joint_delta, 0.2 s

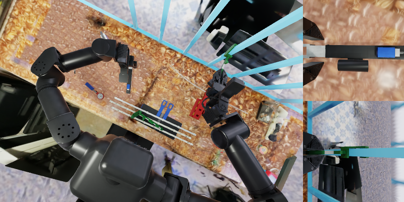R joints 37 -127 -37 -125 -133 1 -44, 574 -191 285, 81 7 -59, 8 -100 0, 8. L joints -60 61 -69 -104 -21 -23 -83, 404 256 28, 1 0 -100, -44 90 -1, 45. Camera 295 32 996, -1 -1 -100, 52 -86 0

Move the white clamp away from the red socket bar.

R502502501498504496500492 L502497498504496500503501
